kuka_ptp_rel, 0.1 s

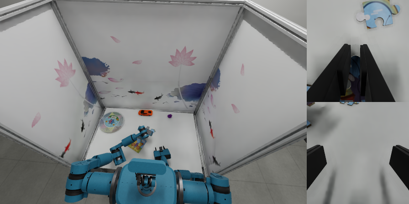R joints 115 -88 2 110 -24 -94 -109, 374 -73 59, 76 19 -63, 25 -97 1, 72. L joints -118 -105 148 -87 -3 98 -41, 535 66 49, 34 -12 -93, -34 -94 0, 10. Camera -83 -29 1294, 65 4 -76, 8 -100 1

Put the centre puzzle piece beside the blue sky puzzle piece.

L: PTP_REL {A1 -0.47, A2 -0.80, A3 -0.16, A4 1.68, A5 0.28, A6 -0.59, A7 -0.56}
L: GRIP(0.3)
